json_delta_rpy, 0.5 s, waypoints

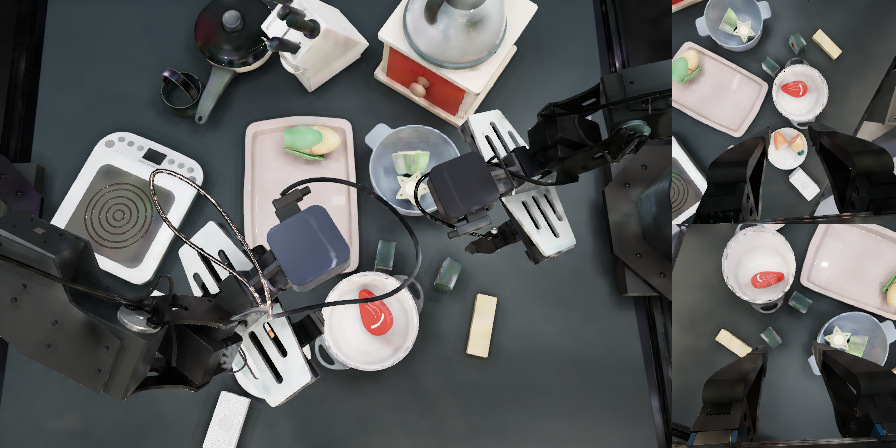R -38 -153 163, -19 41 -89, 92 40 -1, 41. L -122 17 221, 27 -45 -85, -83 -56 3, 35. Camera -200 -22 787, 26 0 -97, -1 -100 -1

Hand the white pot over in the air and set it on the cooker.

{"right": {"position": {"x": -47.6, "y": 125.7, "z": -46.0}, "rotation": {"roll": 7.1, "pitch": 2.3, "yaw": 23.5}, "grip": 0.53}, "left": {"position": {"x": -28.9, "y": 23.7, "z": 7.9}, "rotation": {"roll": -1.8, "pitch": -3.8, "yaw": -3.5}, "grip": 0.59}}
